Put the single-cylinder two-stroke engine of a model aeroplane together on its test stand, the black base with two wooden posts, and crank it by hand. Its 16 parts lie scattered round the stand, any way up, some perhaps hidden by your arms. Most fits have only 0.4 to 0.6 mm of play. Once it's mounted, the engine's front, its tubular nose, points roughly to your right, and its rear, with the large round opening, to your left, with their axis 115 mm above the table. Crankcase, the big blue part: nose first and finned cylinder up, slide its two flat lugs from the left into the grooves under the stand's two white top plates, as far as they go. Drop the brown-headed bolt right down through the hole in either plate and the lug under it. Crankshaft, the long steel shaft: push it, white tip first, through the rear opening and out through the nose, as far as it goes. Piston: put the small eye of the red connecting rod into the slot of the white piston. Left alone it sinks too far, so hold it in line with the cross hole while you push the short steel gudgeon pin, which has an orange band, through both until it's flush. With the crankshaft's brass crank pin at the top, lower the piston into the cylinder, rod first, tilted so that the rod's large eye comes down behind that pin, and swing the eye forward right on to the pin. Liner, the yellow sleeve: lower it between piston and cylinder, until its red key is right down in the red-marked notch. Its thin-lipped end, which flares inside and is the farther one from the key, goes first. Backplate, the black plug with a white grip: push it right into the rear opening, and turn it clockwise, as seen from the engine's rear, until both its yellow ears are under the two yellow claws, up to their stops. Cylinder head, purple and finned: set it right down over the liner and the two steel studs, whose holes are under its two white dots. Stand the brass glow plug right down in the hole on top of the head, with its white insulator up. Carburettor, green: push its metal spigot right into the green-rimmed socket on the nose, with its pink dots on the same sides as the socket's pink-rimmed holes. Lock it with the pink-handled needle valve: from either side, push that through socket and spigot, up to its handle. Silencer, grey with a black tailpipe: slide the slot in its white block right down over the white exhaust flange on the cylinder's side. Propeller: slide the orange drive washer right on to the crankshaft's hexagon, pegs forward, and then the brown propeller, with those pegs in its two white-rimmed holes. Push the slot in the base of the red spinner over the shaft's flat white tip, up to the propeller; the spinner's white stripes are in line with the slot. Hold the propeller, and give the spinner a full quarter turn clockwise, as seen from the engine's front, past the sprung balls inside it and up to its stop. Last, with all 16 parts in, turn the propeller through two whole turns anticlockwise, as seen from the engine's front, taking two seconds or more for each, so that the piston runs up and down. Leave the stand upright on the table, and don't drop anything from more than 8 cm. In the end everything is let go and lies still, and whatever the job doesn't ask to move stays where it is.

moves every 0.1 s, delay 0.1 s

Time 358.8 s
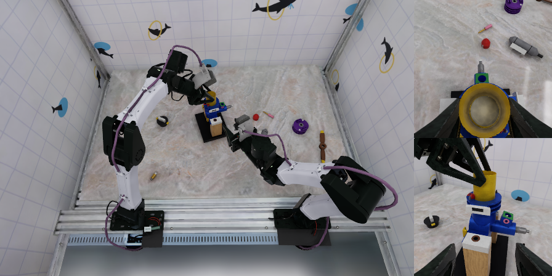C561 R514688373448510585585499552050 L500682400575564517525496403039

L499501499500484502490
L499501499500484502490
L499501500500492502490
L499501500500499502490
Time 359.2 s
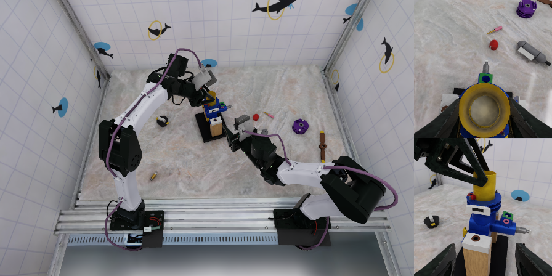C561 R514688373448510585585499552050 L500682400572564526537496407039

L499501500500506502490
L499501499500510502490
L501501498500509502490
L500502498501507501490
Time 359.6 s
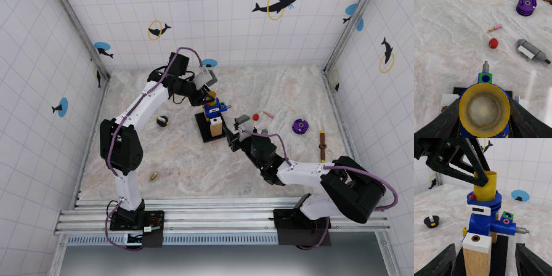C561 R514688373448510585585499552050 L500682400572565524534497406039

L500502498501505500490
L500502499500504500490
L500500500500500500490
hold
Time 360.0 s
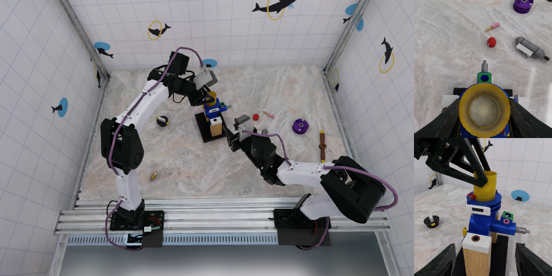C561 R514688373448510585585499552050 L500682400572566522531498405039

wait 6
L500501500501501499490
L500502501
L500504500501502498490
L500505500501502497490
L500507500501502497490
L500500500500500500490
